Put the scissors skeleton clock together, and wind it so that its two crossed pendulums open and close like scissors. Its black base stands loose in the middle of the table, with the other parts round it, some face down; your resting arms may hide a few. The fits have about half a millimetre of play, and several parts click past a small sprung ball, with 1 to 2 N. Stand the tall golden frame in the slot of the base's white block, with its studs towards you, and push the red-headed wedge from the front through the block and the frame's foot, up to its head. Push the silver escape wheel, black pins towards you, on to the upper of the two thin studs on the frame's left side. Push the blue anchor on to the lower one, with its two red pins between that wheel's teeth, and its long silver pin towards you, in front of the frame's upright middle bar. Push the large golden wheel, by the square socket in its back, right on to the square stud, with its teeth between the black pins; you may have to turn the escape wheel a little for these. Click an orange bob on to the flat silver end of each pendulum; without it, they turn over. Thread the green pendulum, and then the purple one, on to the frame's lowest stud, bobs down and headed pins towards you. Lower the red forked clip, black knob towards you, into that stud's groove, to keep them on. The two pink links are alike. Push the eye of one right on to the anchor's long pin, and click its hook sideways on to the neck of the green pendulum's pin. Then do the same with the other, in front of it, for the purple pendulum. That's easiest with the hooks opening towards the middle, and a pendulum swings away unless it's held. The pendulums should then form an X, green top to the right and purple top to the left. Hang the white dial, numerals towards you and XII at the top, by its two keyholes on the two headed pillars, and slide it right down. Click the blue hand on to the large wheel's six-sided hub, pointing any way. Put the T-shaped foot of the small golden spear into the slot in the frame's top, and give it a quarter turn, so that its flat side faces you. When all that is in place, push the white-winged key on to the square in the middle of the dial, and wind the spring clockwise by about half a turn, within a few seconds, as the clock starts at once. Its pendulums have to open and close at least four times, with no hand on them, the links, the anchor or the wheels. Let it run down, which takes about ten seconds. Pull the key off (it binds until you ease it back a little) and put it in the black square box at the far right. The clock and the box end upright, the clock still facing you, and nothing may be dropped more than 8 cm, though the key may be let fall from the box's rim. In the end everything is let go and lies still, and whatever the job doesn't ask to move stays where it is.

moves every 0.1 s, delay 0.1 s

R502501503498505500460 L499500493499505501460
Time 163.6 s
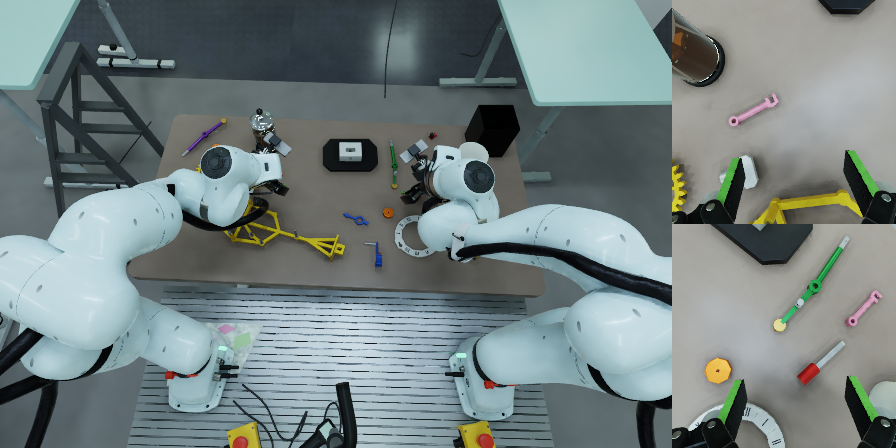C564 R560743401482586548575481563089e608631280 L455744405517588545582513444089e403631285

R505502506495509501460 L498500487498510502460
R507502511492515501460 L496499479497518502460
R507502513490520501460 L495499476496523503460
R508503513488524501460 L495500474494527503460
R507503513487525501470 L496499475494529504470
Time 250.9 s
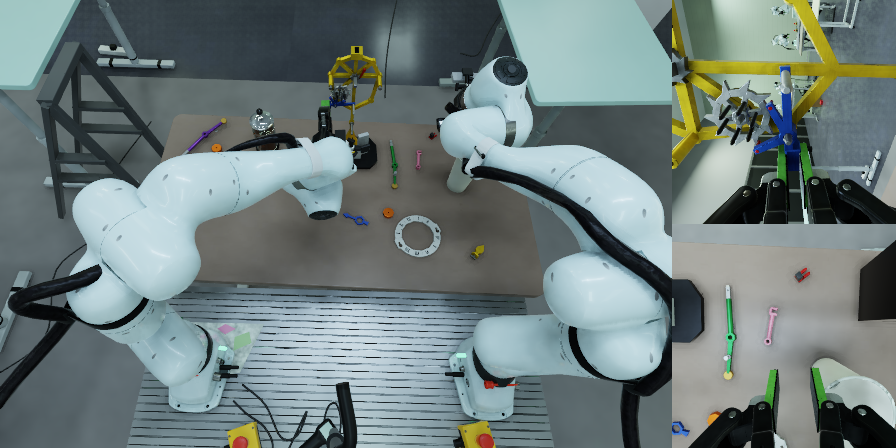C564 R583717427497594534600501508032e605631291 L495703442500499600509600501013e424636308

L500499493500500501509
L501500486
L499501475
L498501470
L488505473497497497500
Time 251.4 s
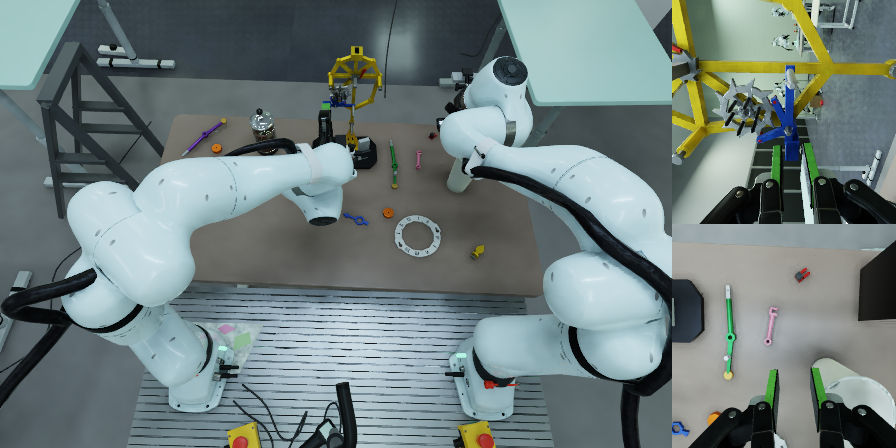C564 R583717427497594534600501508032e605631291 L495703435500499600508600501022e422635305

L480508479494495495500
L464514487488492492500
L455519490484490489500
L445522493480486486529
L445523492478485485529
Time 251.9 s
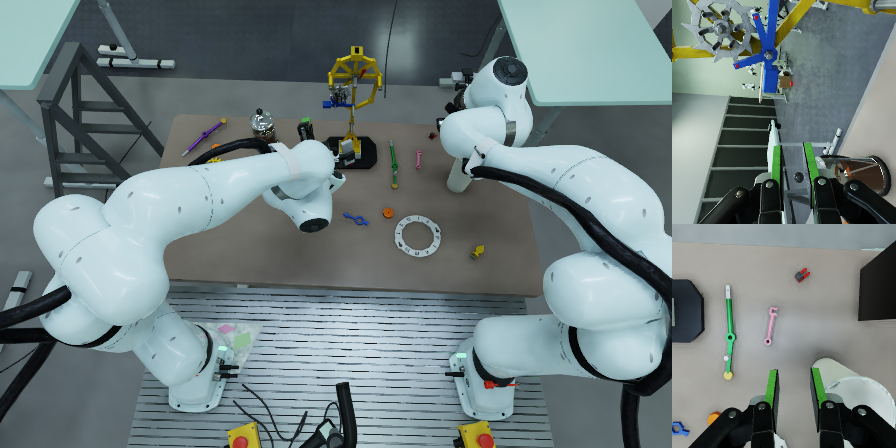C564 R583717427497594534600501508032e605631291 L476710429486522597527595482024e414632298

L448523492476485484527
L450521493476485484517
L452521493476484484507
L455522492477484484500
L456522491477485483500
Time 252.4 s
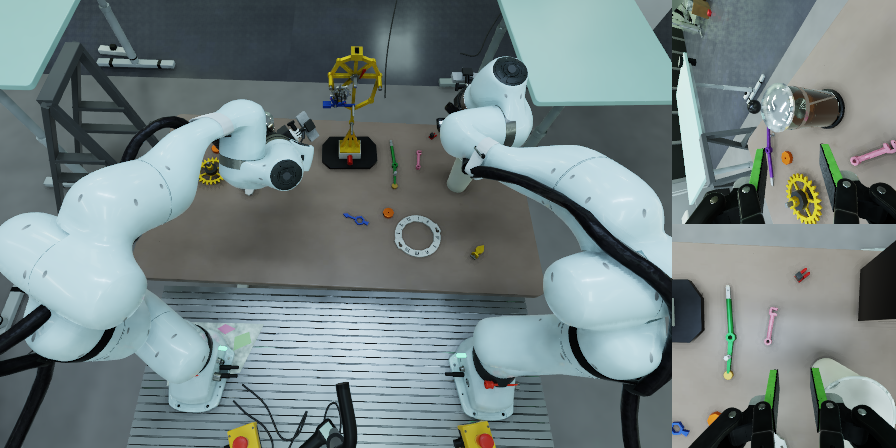C564 R583717427497594534600501508032e605631291 L449722428473564572561569460051e406631294

L455520491476486483500
L455520492476486483500
L456520492476485483500
L454523493476485483500
L452523494477486482500
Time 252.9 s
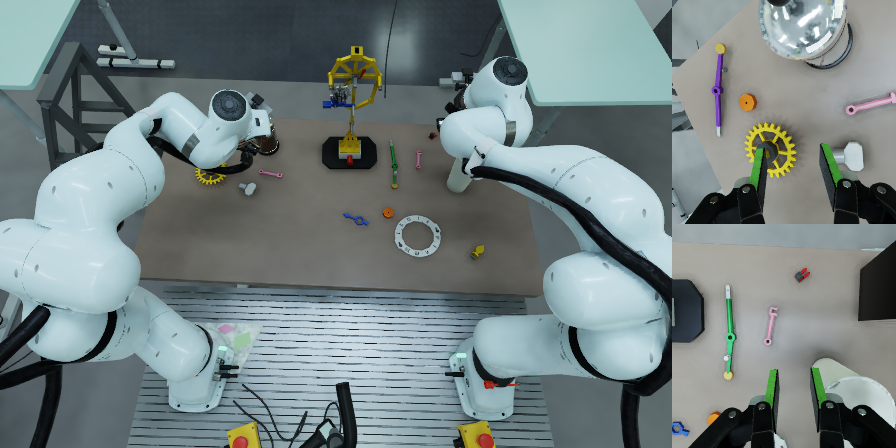C564 R583717427497594534600501508032e605631291 L423732425482593531588529462051e403632298

L454522495480488484500
L457520495482489486500
L470517496487493490500
L479515498491496493500
L494516498496498496500
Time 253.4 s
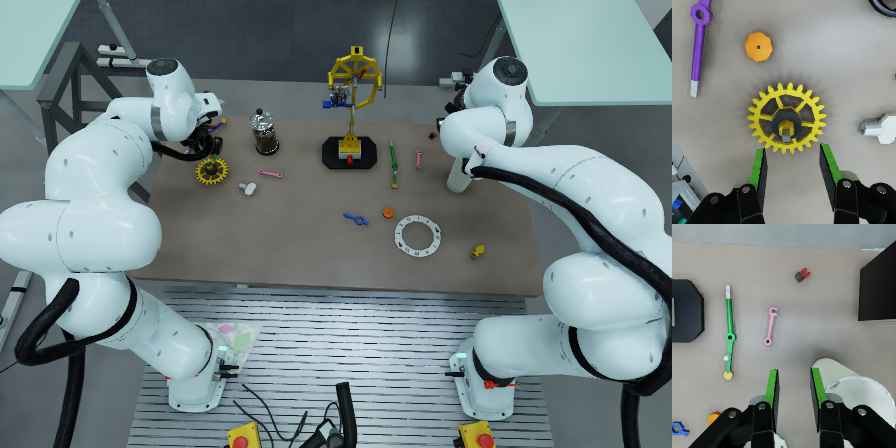C564 R583717427497594534600501508032e605631291 L402742424499600503597502474051e406634309

L499519498498499498500
L503513499
L503505498
L503499499
L503500498
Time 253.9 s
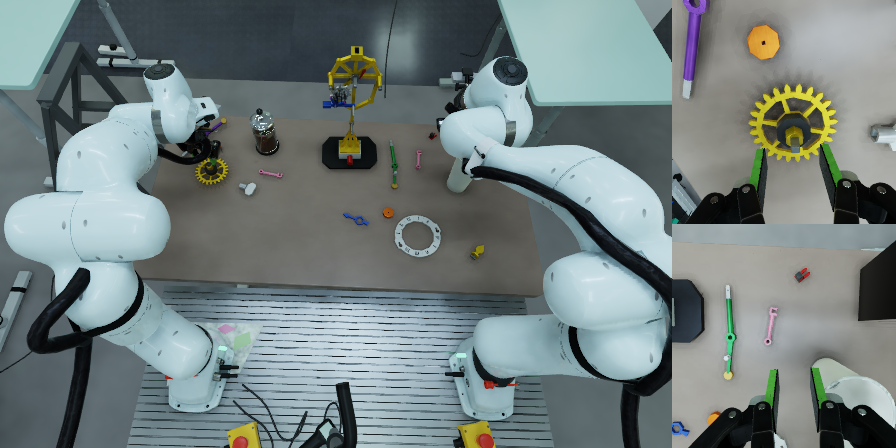C564 R583717427497594534600501508032e605631291 L402746424500600501597500475051e407635312

L502501498
L501501499
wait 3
L501512500
L501524499
L500529501
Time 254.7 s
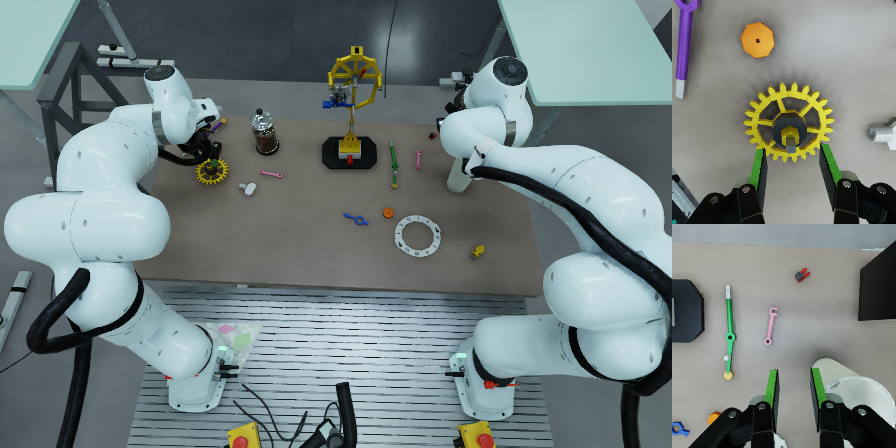C564 R583717427497594534600501508032e605631291 L402751423501600500597499475051e408635313

L499524502
L499514502
L499510501
L500506501
L500504501
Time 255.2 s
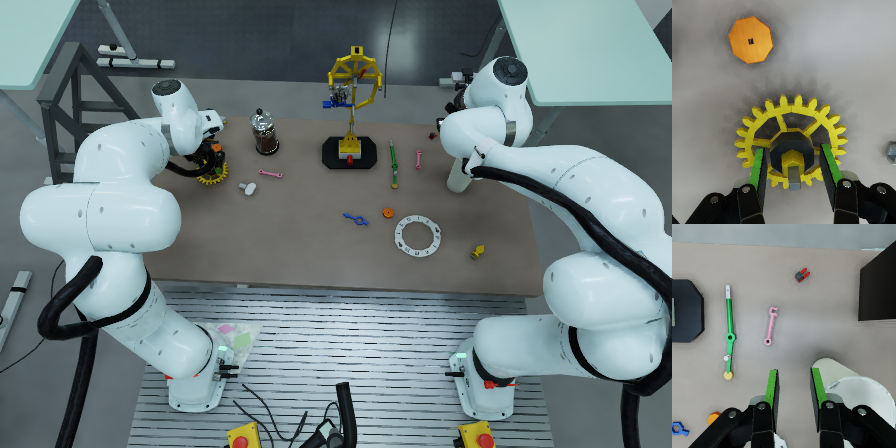C564 R583717427497594534600501508032e605631291 L402758423501600501597499475051e410637317

L499503501500500500460
L499503501500500500460
L500502502500500500460
L500501501500500501461
L500501501500500501461
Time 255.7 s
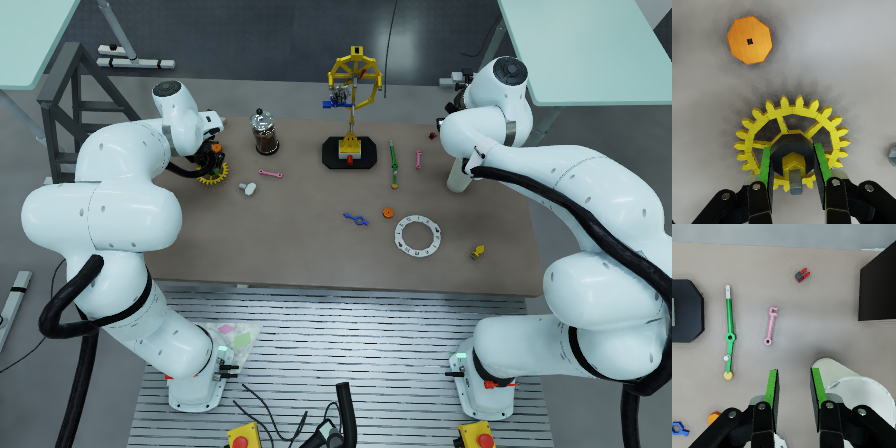C564 R583717427497594534600501508032e605631291 L402759423501600501597499475038e410637318

L499501501500500501461
hold
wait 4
L500493500
L500485500
L502472499501501500490
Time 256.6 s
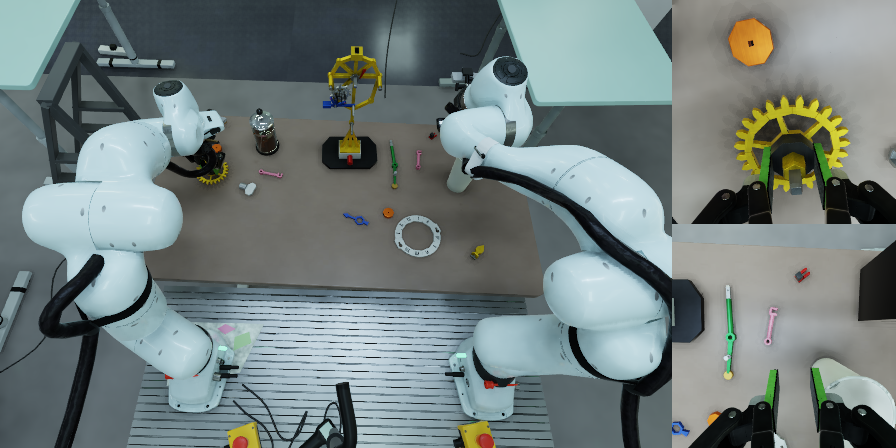C564 R583717427497594534600501508032e605631291 L402757423500600501597501475038e409636316

L504465498
L515464497504504503490
L526467498507506506490
L545467497512509510490
L551466496515511512490
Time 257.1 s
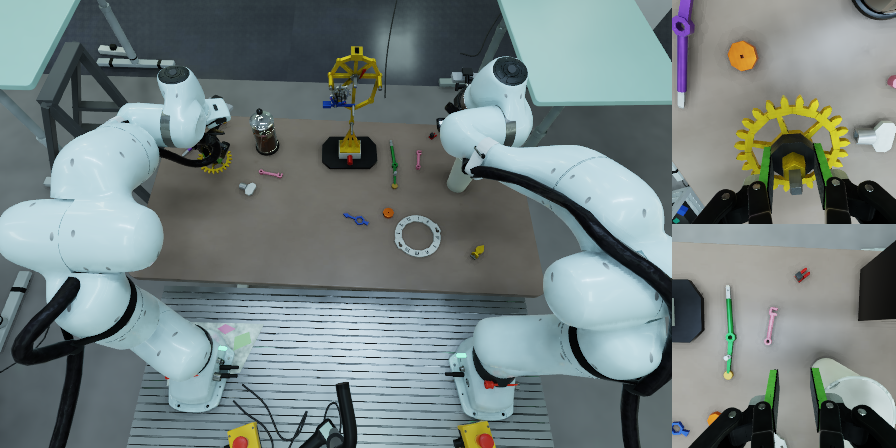C564 R583717427497594534600501508032e605631291 L413740423493599512594511466038e405633305

L556464497518513515490
L556464498519514516490
L554465499521515517490
L554464499522515517490
L552464498523515517490
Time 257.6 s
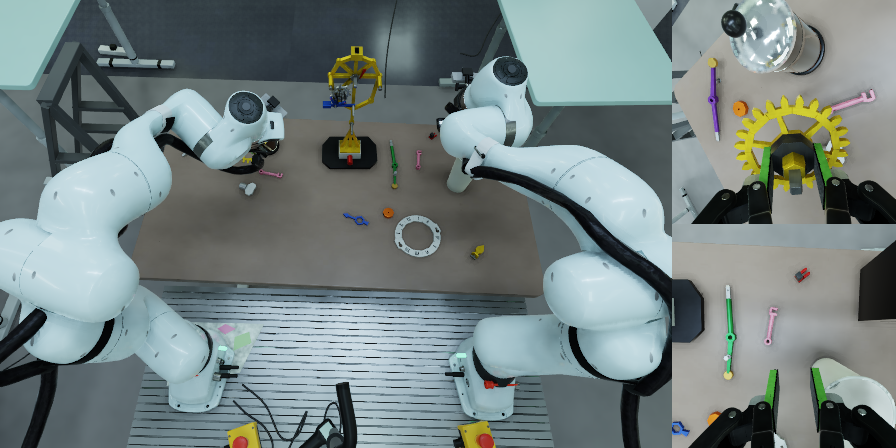C564 R583717427497594534600501508032e605631291 L444723422476583550573549453038e404631293

L552463499523516518490
L551464500523516518490
L552463501523515518490
L554462502523515517490
L556462502523515517490
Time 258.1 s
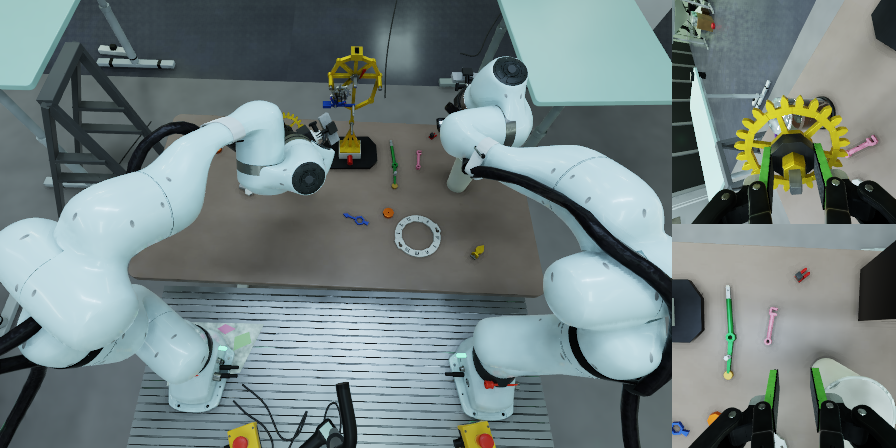C564 R583717427497594534600501508032e605631291 L473705421477547585538585463038e408631290

L556461502522515516490
L556460502521514516490
L556461502519513514490
L554463501517512512490
L542469501513509509490
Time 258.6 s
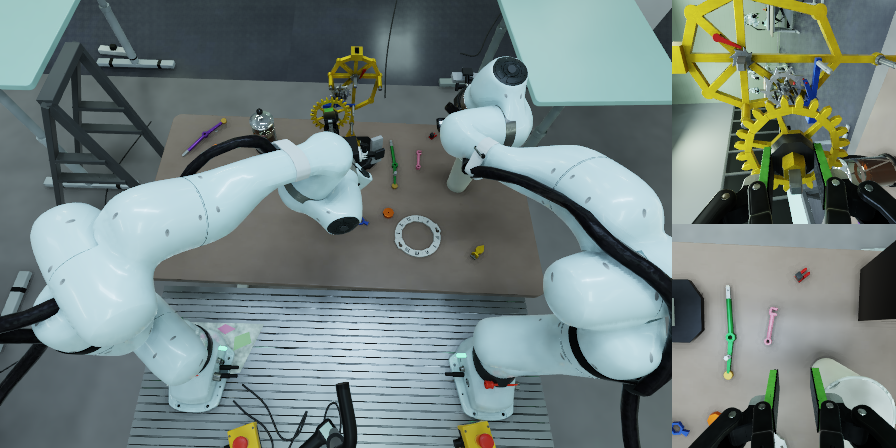C564 R583717427497594534600501508032e605631291 L503688420494511599507599490038e416632294

L532473502510506507490
L519482508506503504490
L513486513504502502490
L503491517
L500493517
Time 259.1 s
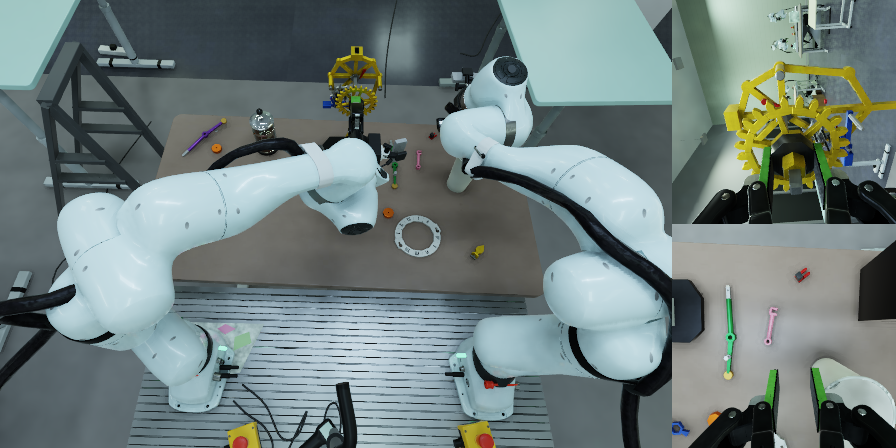C564 R583717427497594534600501508032e605631291 L514681424501501600499600499038e421633299

L498494510
L500494504
L500494500
L499494500
L498494500
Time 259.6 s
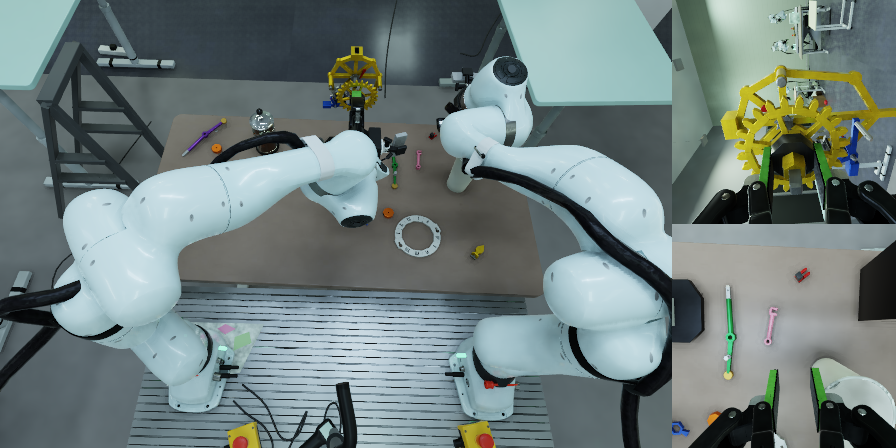C564 R583717427497594534600501508032e605631291 L514681426501502600499600499038e422634300

L498494500
L498496500
L499498500
hold
hold
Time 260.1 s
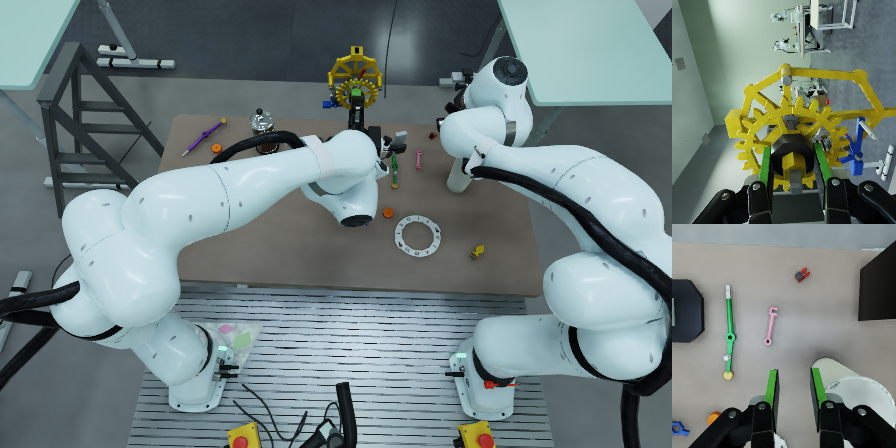C564 R583717427497594534600501508032e605631291 L514680426501501600499600499038e422634300

hold
L499499501500500501490
L498500503500500502490
L499500506
L500500507
L502500506
L502501507
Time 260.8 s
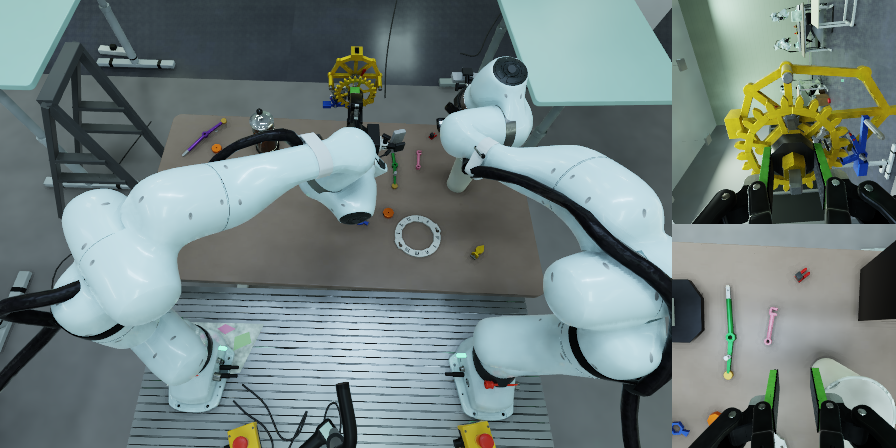C564 R583717427497594534600501508032e605631291 L513680428501500600498600500038e422634301

L501501508
L501501507
L501500507
L501500507
L501500507
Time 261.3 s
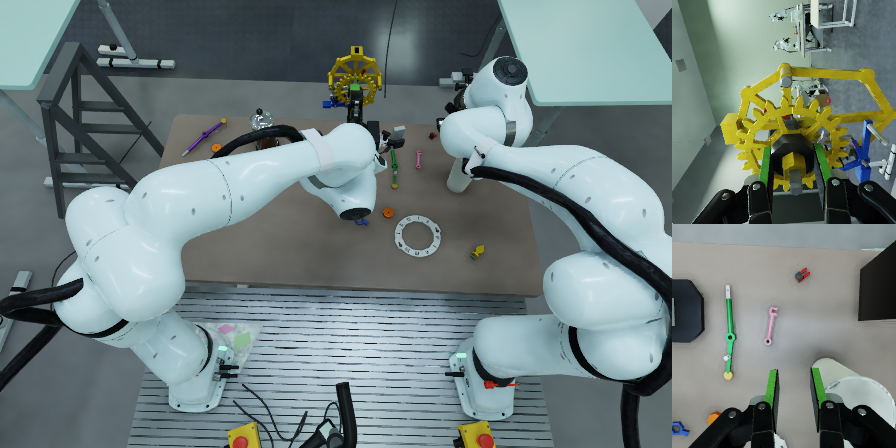C564 R583717427497594534600501508032e605631291 L513680431501500600497600500038e423634303

L501500508
L501500508
L501500507
L501500507
L501500507
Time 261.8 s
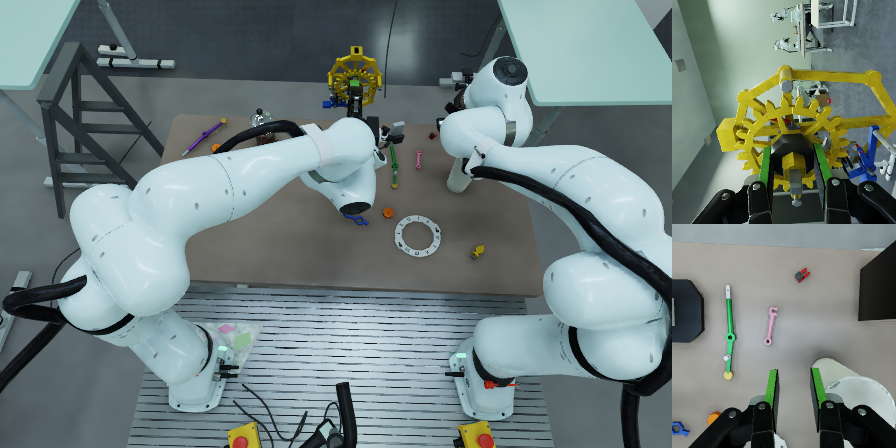C564 R583717427497594534600501508032e605631291 L513680434501500600497600500038e424635304

L501500507
L501500506
L502500505
L501500504
L501500503
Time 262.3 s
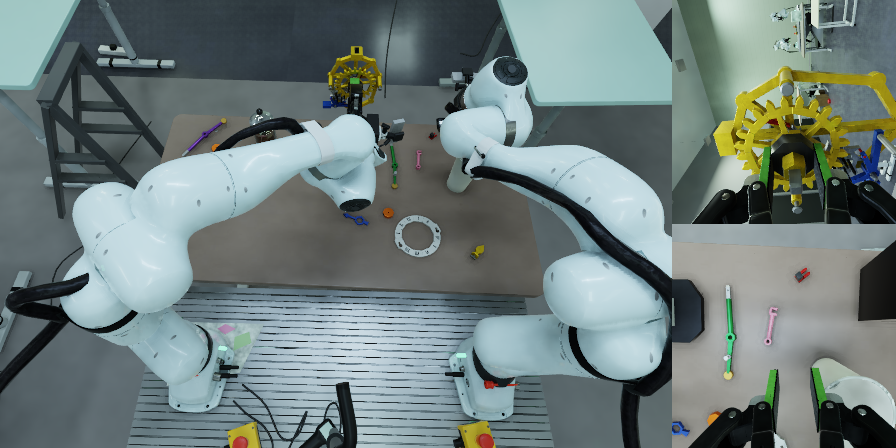C564 R583717427497594534600501508032e605631291 L513680436501500600497600500038e424635305

hold
hold
hold
L501500500500500500514
L500500500500500501509
L500500500500500501509
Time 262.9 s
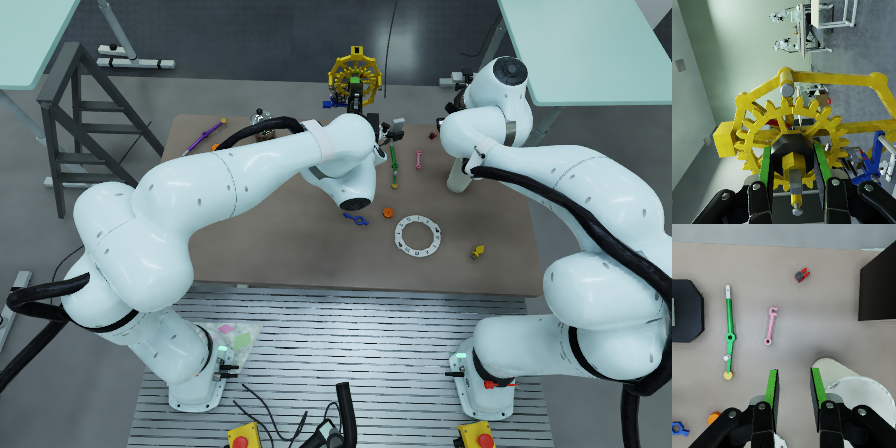C564 R583717427497594534600501508032e605631291 L513680436501500600497600500043e424635305

hold
L499502499
L499501499
L500501493
L500500486
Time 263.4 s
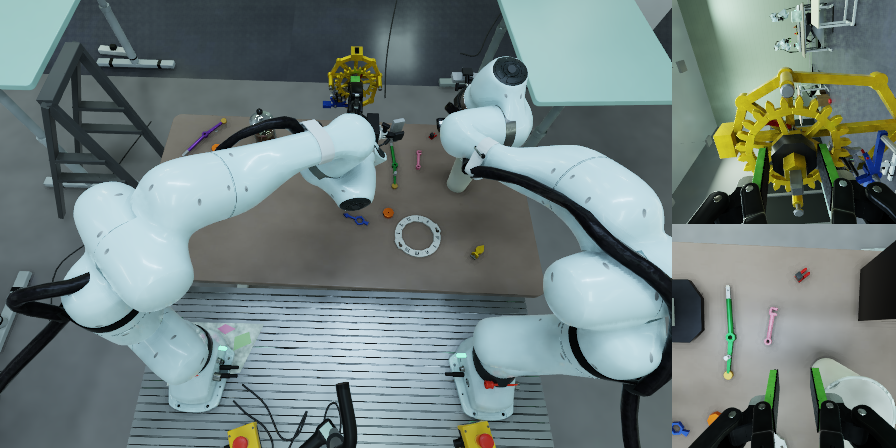C564 R583717427497594534600501508032e605631291 L513680436501500600497600500047e424635304

L499500477
L497500472
L489505476500497496500
L482509481500494493500
R492507501498500500500 L468518490499488489500
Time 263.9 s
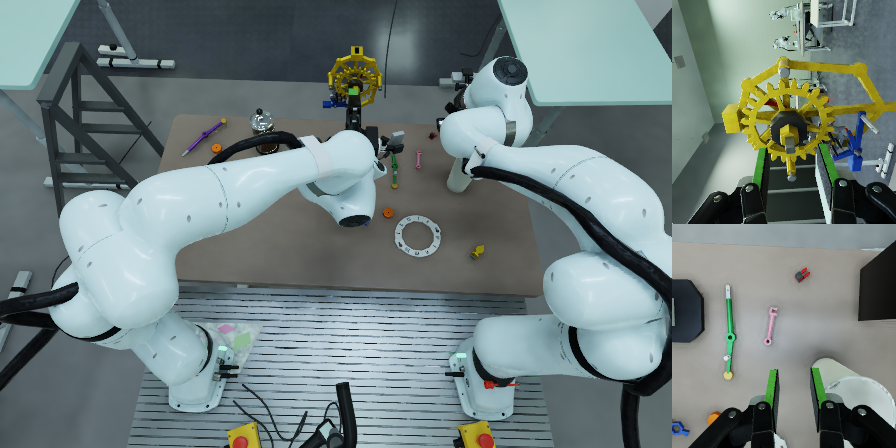C564 R583717427497594534600501508032e605631293 L509682425497501600502600499047e421633300

R484514502497500500500 L459524493499485486500
R471525505493500499500 L450528496499481482500
R466531506490500498500 L448530497500479479500
R459537507486500498500 L449528498499477478500
R457538509485501498500 L454528498499477479500
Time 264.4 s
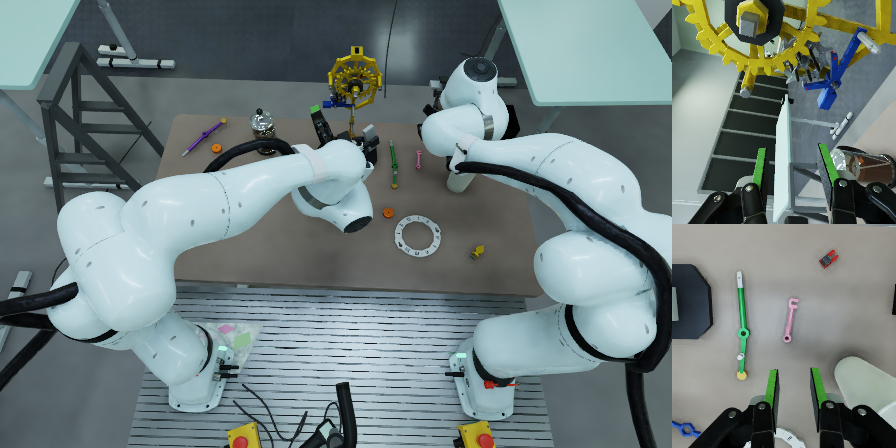C564 R569730429498598520600501508032e603635306 L484696424465510593536593504047e421633300

R458536508486501498500 L456526498499477478500
R461532508488500498500 L457526499499478478500
R472526506492500499500 L459526499498478478500
R480521505494500499500 L459525498498478478500
R491518502 L461524498499478478500
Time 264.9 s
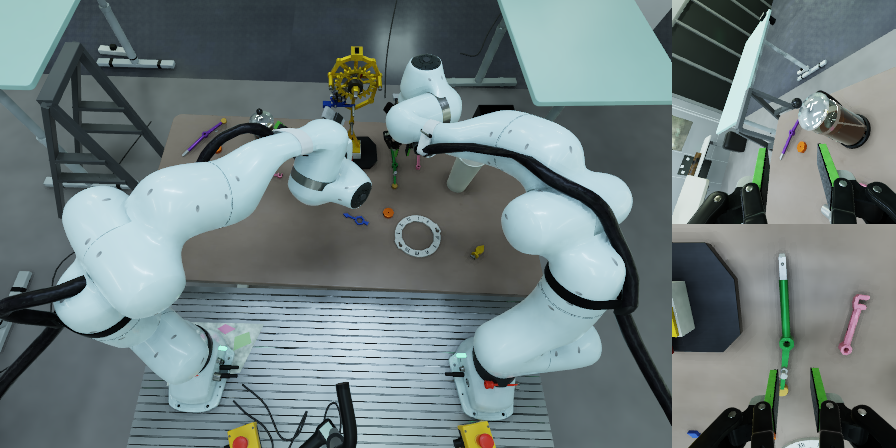C564 R552747432499600500600500508032e600645327 L461709424438533572565572523047e421634303

R496518500 L461525498499478478500
R500511501 L462524499498478478500
R501504501 L463523499498478477500
L463524498499478477500
L462524497499478477500
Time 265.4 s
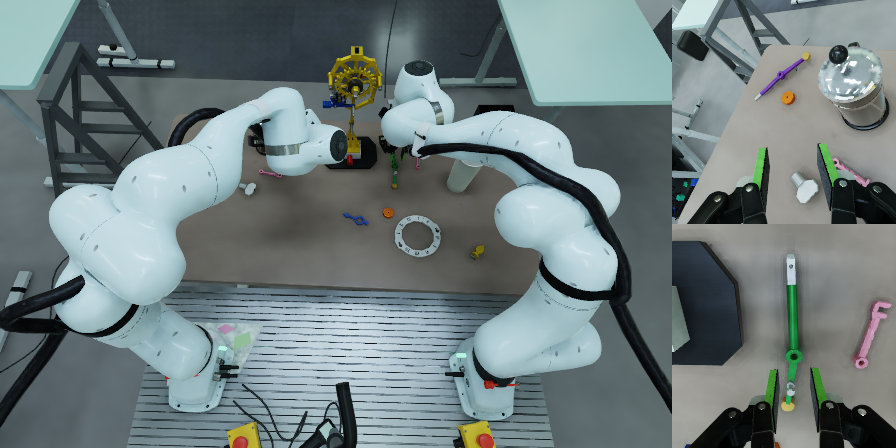C564 R551752432500600499600500508032e599647330 L441722424434561543574543552047e418634306

L461525498498478478500
L461524498498479477500
L461525498499479477500
L460525498499479477500
L460527501499478478500
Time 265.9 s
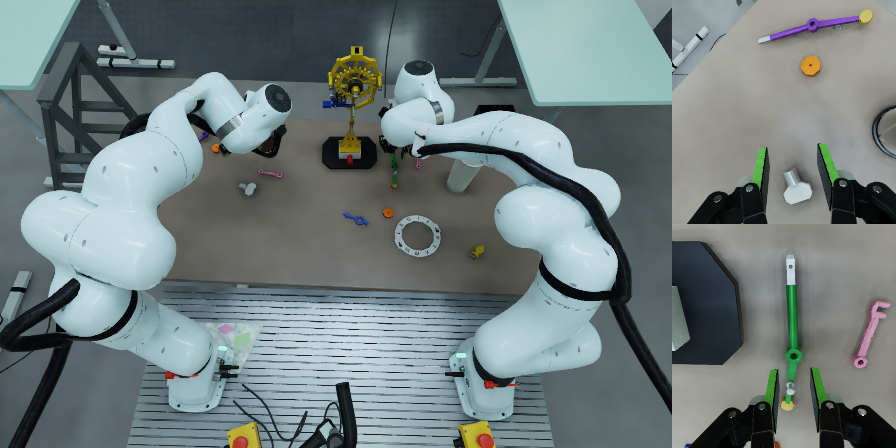C564 R551752432500600499600500508032e599647330 L419735424452586517558517579047e412634308

L459527505499479477500
L465524513499482480500
L470520518499485483500
L484512526499488487500
L491508531499489487500
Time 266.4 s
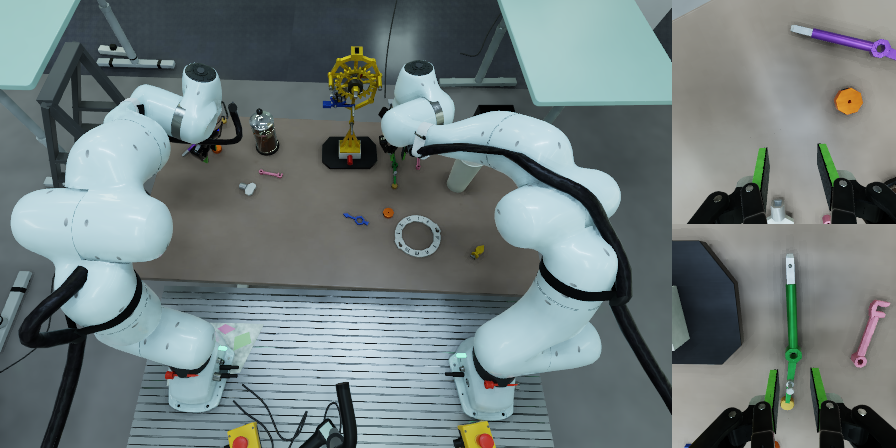C564 R551752432500600499600500508032e599647330 L401746431480598504533503595047e408637317

L498502537499489488500
L501501539499489487500
L503502533499491490500
L502505523499494493500
L501511511499497497500
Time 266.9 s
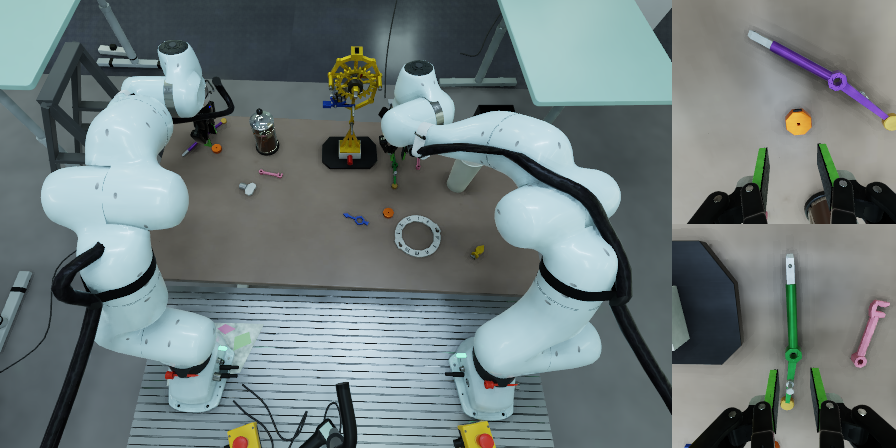C564 R551752432500600499600500508032e599647330 L401748447498600501515500599047e409644331

L502515505
L501511501
L501503501
L501498500
hold
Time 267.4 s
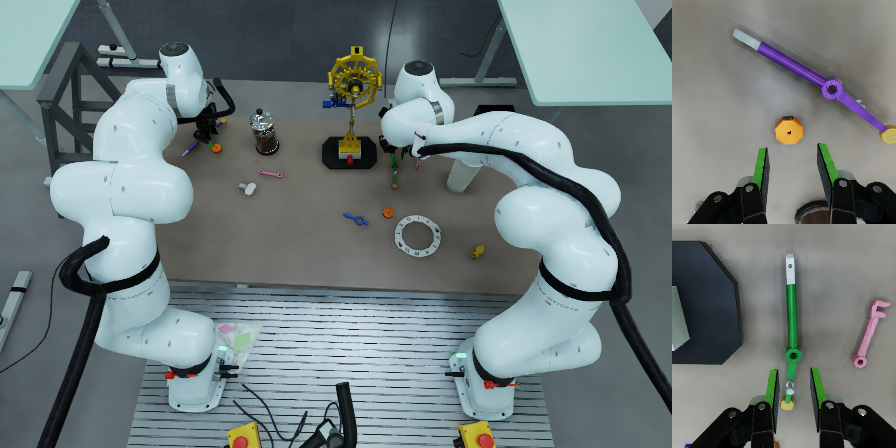C564 R551752432500600500600500508032e599647330 L401751449499600500514500599047e409646335

hold
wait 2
R499512500 L501512499
R499523500 L501524499500498500500
R499529501 L500529501
R500524502 L500525502
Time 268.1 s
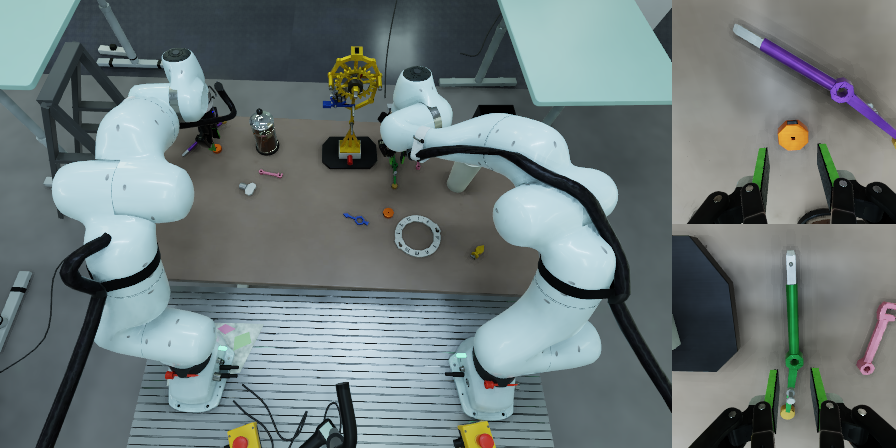C564 R551759432500600499600500508032e598648331 L401759448499600500513500599047e409647336

R500513501 L500513502
R499509501 L500509501
R499506501 L500506501
R500505501 L500505501
R500503501500500500468 L500503501501500500460
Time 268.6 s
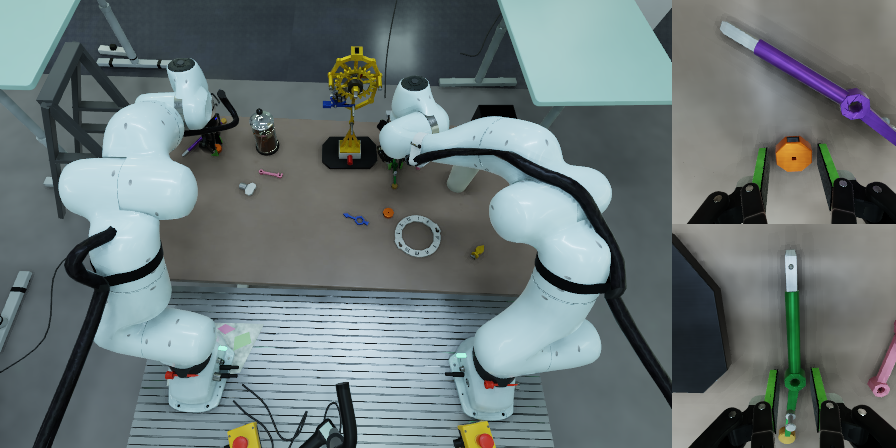C564 R551764432500600500600500508032e598650334 L402763448499600500513500599047e409649338

R499502501500500500468 L500503501501500500460
R499501501500500500472 L500502501500500500460
R499501501500500500480 L500501501500500500465
R499501501500500500480 L500501501500500500468
R499501501500500500480 L500501501500500500468
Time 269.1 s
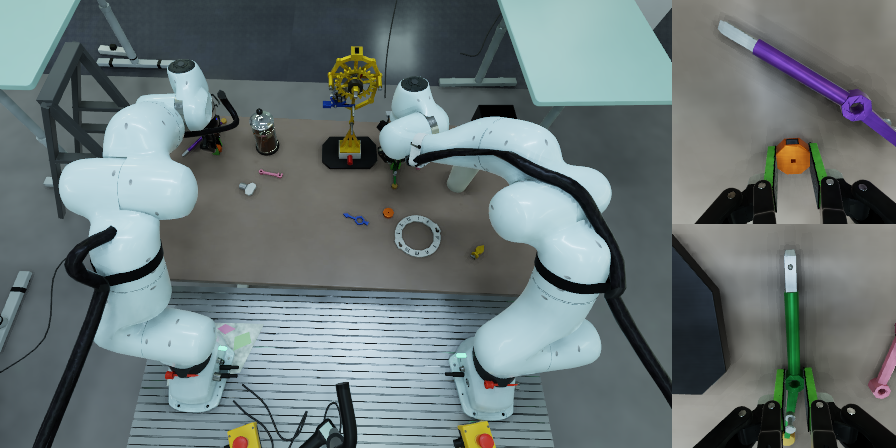C564 R551764432500600500600500508019e598650334 L402764448499600500513500599031e409649338

L500501501500500500468
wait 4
R500493499 L500493500
R500486499 L500486499
R499472497 L501473499
R498463495500500502490 L502466497499500499490
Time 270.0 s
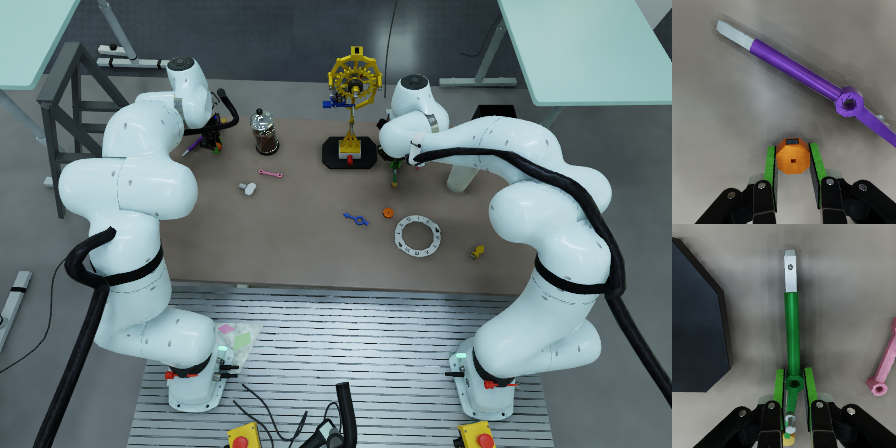C564 R551759433500600500600500507019e598648331 L402760449500600500513500599031e409648337

R490457484500498508490 L511461493495496495490
R485457475500497513490 L521460490492493490490
R479454462501496518490 L534455486489490484490
R474452458502495522490 L540452483487488481490
R471452454502495526490 L543453481484487479490
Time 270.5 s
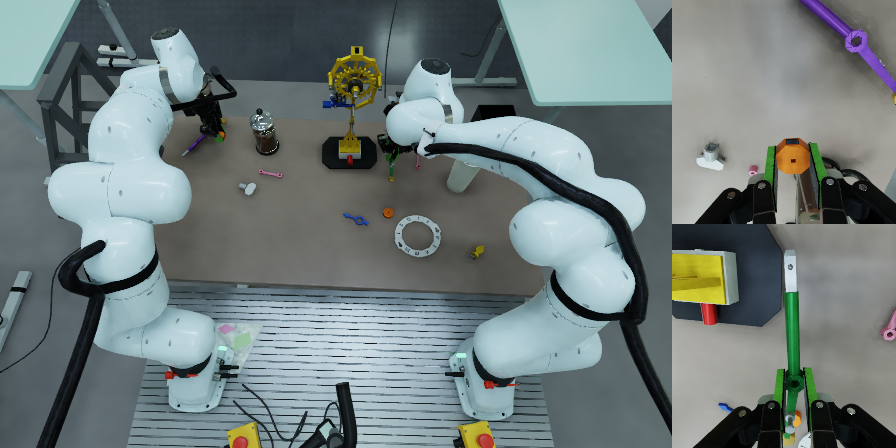C564 R540736420476597502596524513019e601639314 L415739442522597486500514599031e408646334

R473452455502495527490 L542455484484486479490
R472452456503494528490 L539458486484485478490
R471451455503494529490 L538459486484485478490
R469452457503494529490 L536459485484486478490
R468453459503494529490 L537460486485486478490
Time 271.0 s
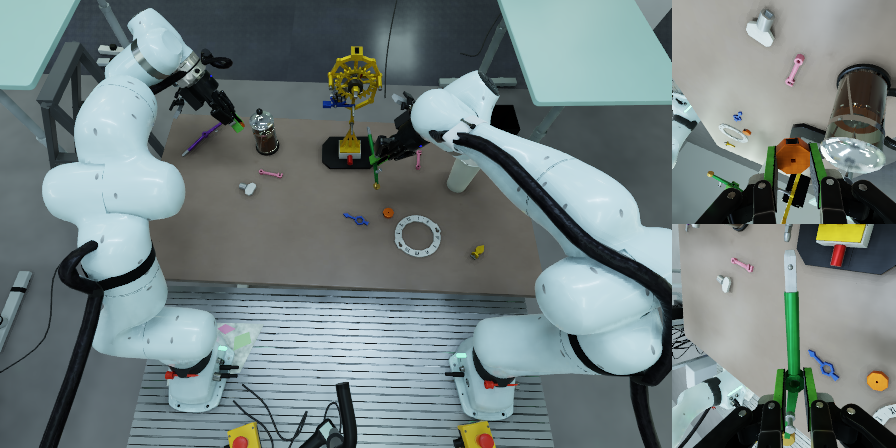C564 R524711399432573502572566524020e602631289 L436717434562573471486546588031e404646335

R461455463503495528490 L537461486485485478490
R457457465503495528490 L537460484484485478490
R450461470503495526490 L537459483484485478490
R447463474503495525490 L537459484484485478490
R449468482502496521490 L538459482485485478490
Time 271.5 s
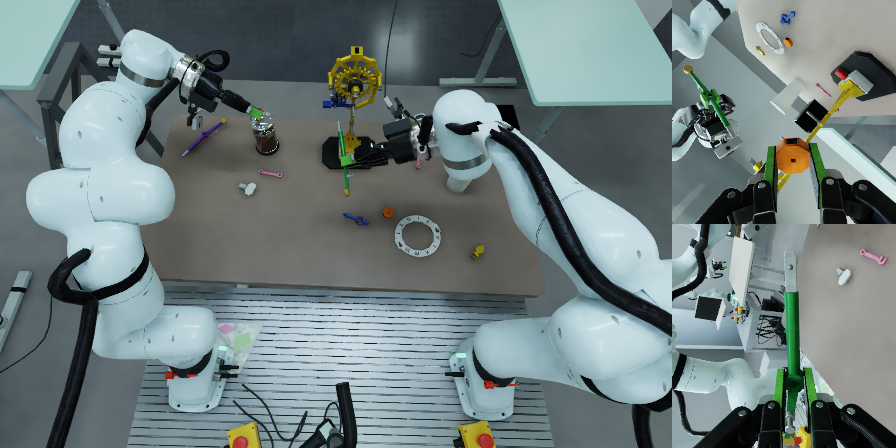C564 R500689383406534497531589533020e603631279 L455697427591533476490575566031e403642327

R451473486502497518490 L540457482485485478490
R464481492502498512490 L543456482485485479490
R474486494501499507490 L544455482485485479490
R489492498501500503490 L538460483488488483490
R496495500 L531467485491491488490
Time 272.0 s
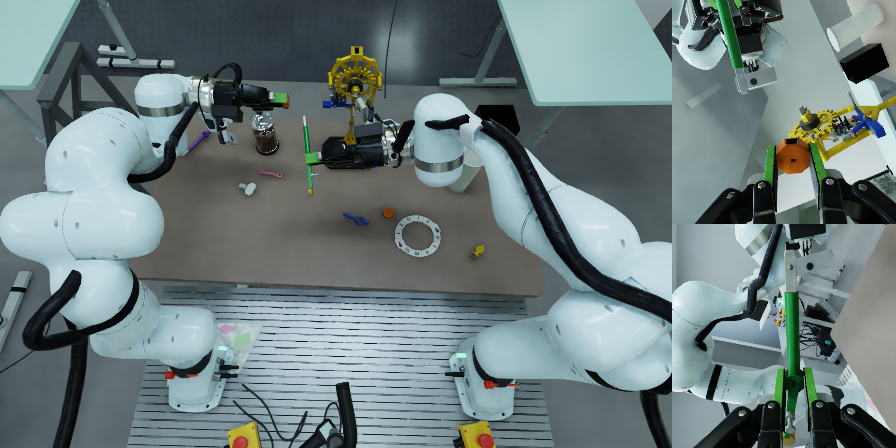C564 R484680378402516494513592536020e602631283 L476675418600493497508590543031e405634311

L520478488494494492490
L515486488495496494490
R500498499 L508497484497498497490
R500498499 L505501482
R500498499 L502502487
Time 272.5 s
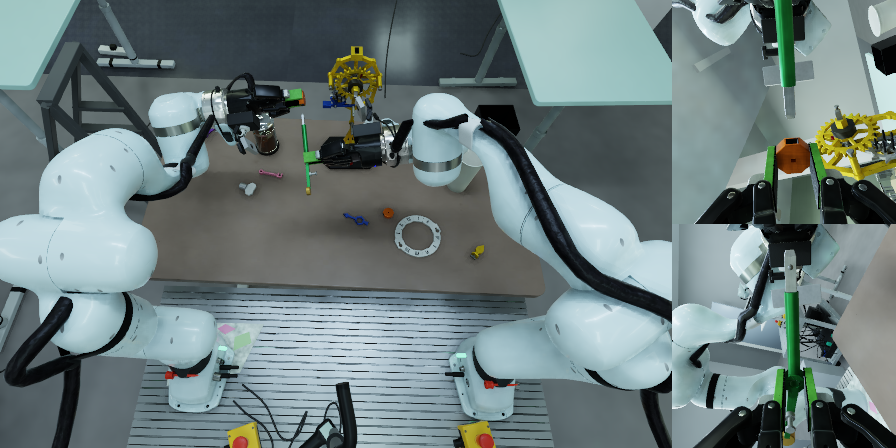C564 R484681379401516494513592536020e601631283 L482669412599485504513592537031e406632300

L501500494
hold
hold
hold
hold
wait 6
